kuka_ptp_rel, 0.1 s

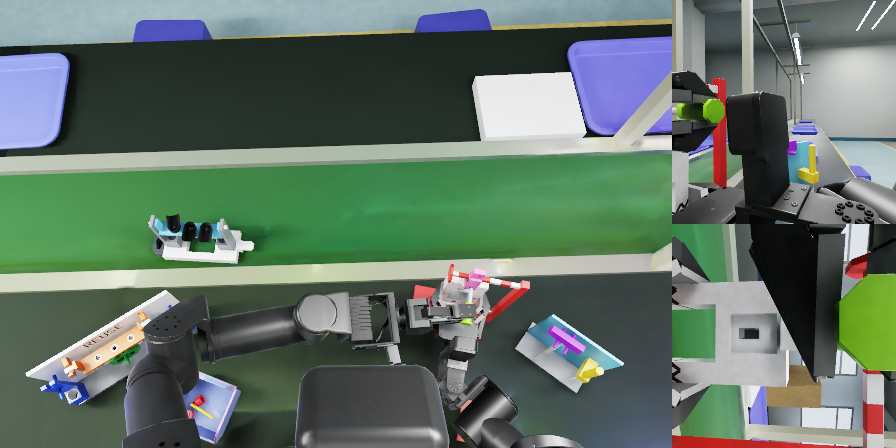R joints 14 -33 40 -93 -15 -31 -52, 388 -229 136, 98 -19 2, -19 -98 0, 80. L joints -46 24 -88 -97 -47 -8 12, 307 -211 246, 9 -100 0, 1 0 -100, 15. Camera 76 23 1252, 38 2 -92, 1 -100 -2

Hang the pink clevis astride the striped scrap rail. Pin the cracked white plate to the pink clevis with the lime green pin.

R: GRIP(38.6)
L: PTP_REL {A1 -0.20, A2 -0.27, A3 0.05, A4 0.49, A5 0.16, A6 -0.21, A7 0.08}
L: GRIP(0.0)
